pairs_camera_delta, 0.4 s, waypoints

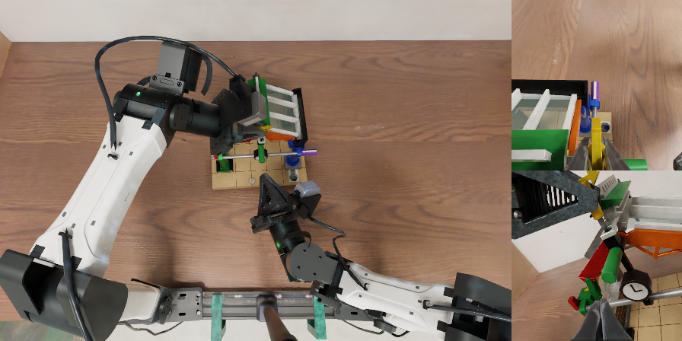R 18 19 604, -36 -88 30, 79 -12 60, 0. L 8 -75 577, 83 11 54, 9 94 -34, 8. Camera 784, 0 -33 -94

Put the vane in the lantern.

R: position x=+0 y=+0 z=+0 | L: position x=+2 y=+1 z=-3 rotation rx=-0.6 ry=+1.5 rz=+0.6 grip=-8
